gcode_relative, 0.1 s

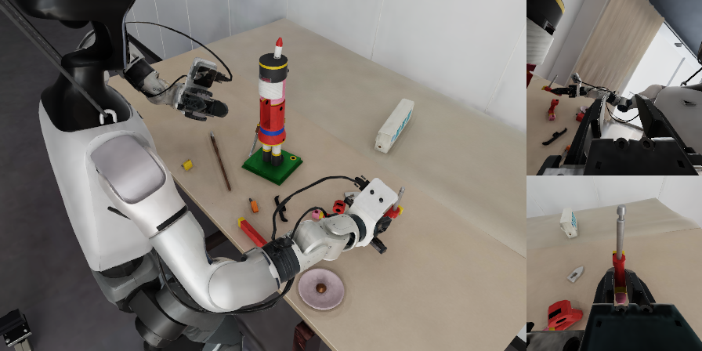R 396 -268 56, 91 10 -41, 6 -99 -10, 14. L 205 25 207, 2 -93 37, -87 17 47, 42. Camera -66 -547 624, 40 61 -69, 83 -56 0

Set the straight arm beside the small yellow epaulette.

T1 G91 G1 X-5.8 Y10.7 Z5.4 A1.4 B-0.9 C2.0 S0.0
T2 G91 G1 X1.0 Y-1.3 Z2.6 A-0.6 B-0.7 C-0.6 S41.6
